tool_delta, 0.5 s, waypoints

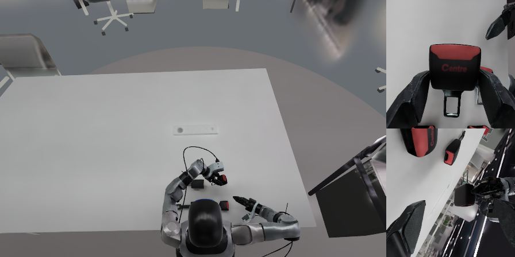R 199 1142 287, -80 30 53, -44 -89 -16, 75. L 116 1134 380, 69 70 -19, 11 -36 -93, 50. Camera 1240, -2 85 53, 100 3 0

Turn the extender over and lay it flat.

R501498498501499501501 L480478532530449527478
